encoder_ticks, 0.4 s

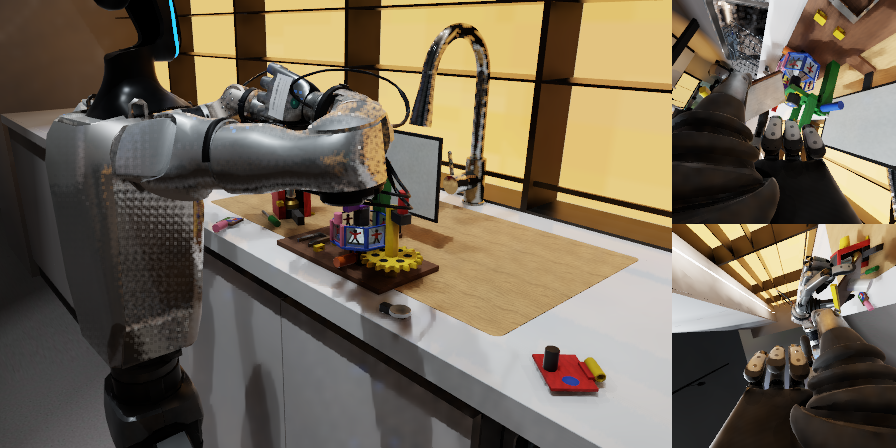R joints -68 -81 57 -25 -67 -4 -51, 247 6 264, 61 73 -31, 63 -68 -37, 30, tips -7 -73 142, -5 -119 144, 3 -82 91, 19 -84 92, 32 -91 85. L joints -60 59 -40 26 -21 -50 -50, 300 65 182, -35 -56 -75, 56 -77 31, 42, tips -5 75 140, -4 131 141, 6 89 85, 19 95 84, 32 100 78. Camera -221 -670 378, 60 73 -33, 77 -64 0
1273,1126,2700,1760,1283,2006,1470,30,-7,-73,142,-5,-119,144,3,-82,91,19,-84,92,32,-91,85,1362,2714,1593,2341,1805,1475,1484,42,-5,75,140,-4,131,141,6,89,85,19,95,84,32,100,78

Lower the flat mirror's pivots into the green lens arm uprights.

1276,1128,2699,1760,1283,2007,1468,27,-7,-73,142,-5,-119,144,3,-82,91,19,-84,92,32,-91,85,1392,2676,1596,2332,1639,1577,1474,0,-5,75,140,-4,131,141,6,89,85,19,95,84,32,100,78
